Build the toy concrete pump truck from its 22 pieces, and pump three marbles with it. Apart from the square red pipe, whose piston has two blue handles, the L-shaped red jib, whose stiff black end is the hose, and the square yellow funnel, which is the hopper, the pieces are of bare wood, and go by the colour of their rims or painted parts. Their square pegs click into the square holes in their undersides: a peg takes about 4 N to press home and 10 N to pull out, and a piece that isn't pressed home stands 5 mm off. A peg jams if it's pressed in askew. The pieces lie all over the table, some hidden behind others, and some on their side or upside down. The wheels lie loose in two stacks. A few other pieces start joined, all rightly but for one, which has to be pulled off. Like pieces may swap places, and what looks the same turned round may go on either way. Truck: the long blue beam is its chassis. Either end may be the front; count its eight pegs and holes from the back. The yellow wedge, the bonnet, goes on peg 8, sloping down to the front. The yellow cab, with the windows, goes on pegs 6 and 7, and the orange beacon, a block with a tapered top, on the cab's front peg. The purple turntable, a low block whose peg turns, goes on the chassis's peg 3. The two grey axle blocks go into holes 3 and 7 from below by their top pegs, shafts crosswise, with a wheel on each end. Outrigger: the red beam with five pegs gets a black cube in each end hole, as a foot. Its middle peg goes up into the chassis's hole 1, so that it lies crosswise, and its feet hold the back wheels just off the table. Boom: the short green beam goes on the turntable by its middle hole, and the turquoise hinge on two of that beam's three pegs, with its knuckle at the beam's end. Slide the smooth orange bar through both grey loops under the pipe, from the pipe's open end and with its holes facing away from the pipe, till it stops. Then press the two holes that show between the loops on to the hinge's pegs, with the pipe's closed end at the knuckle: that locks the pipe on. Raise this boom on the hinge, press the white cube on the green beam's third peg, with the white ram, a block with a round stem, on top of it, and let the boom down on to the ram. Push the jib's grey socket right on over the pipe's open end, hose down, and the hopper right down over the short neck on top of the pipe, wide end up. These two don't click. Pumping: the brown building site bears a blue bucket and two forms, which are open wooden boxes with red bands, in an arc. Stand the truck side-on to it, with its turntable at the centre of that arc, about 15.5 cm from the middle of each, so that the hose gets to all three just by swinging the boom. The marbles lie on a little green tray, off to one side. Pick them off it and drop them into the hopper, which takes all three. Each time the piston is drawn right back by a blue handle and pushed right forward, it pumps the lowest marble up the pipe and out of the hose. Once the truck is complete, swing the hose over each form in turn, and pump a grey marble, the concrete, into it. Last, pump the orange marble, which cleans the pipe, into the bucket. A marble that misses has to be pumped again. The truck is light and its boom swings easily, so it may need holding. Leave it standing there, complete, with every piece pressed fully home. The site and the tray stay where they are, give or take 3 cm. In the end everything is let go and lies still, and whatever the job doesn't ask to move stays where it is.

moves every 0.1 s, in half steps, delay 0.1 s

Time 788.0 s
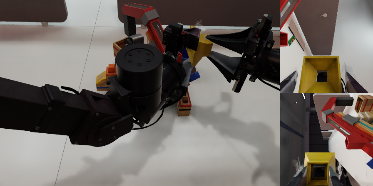C547 R533567348415501552500600498031 L529568347557501582499400501071

L505500503
hold
L501500497500502500460
L501498497499502498460
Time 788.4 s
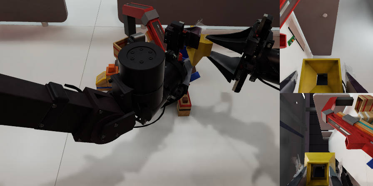C547 R533567348415501552500600498031 L530568348557501582500400501057

L501498497499502498460
L501500497500502500460
L501500497500502500460
L501500497500502500460
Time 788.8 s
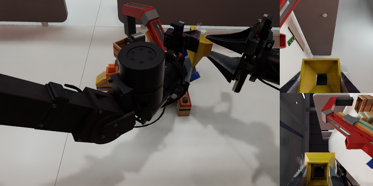C547 R533567348415501552500600498031 L530568348557500582499400501055

hold
hold
hold
hold
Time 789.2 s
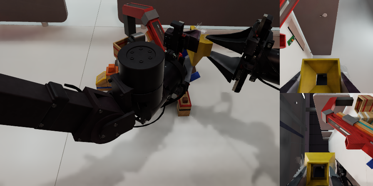C547 R533567348415501552500600498031 L530568348558500582499400501055

R500500500500500500514
R500500500500500500513
R500500500500500500511
hold
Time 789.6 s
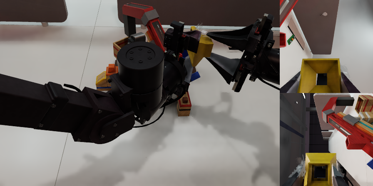C547 R533567348415501552500600499042 L530568348558500581499400501055

hold
hold
hold
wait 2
R512502492
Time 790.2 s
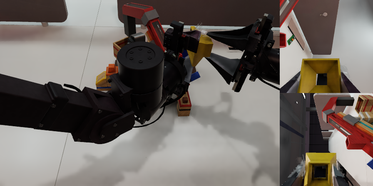C547 R533567348415501552500600499043 L530568348558500582499400501055

R523502486
R543506482497500497500
R555512481496500493500
R556522505493500479500 L501498502502504508490
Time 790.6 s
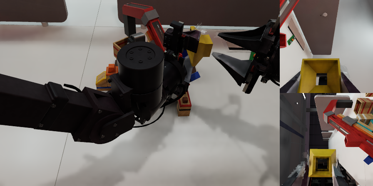C547 R541566345415502553502600499043 L530568348558501582499400501055

R553532529490500468500 L499498503507508515490
R536530526490500474500 L501498502506508513490
R530534528490500474500 L503496501510512518490
R534534542492502467500 L503496503515518527490
